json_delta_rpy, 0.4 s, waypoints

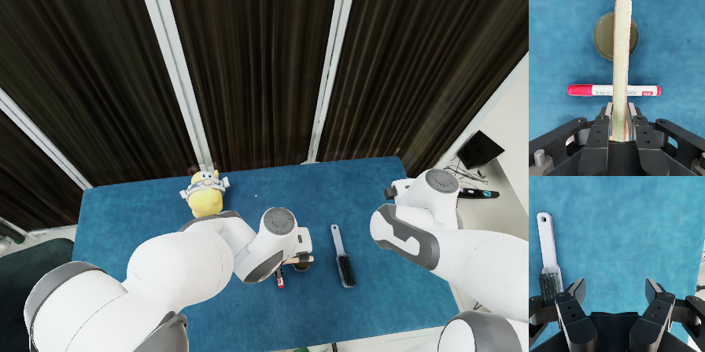R 389 -398 134, 0 0 -100, 6 -100 0, 68. L 343 -47 80, 0 1 -100, -100 -7 0, 15. Camera 66 -2 1110, 49 -3 -87, -7 -100 -1

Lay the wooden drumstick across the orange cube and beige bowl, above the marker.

{"right": {"position": {"x": -0.1, "y": -0.2, "z": 0.0}}, "left": {"position": {"x": 7.9, "y": -9.7, "z": -13.0}, "rotation": {"roll": -0.6, "pitch": 0.4, "yaw": 0.2}, "grip": 0.00}}
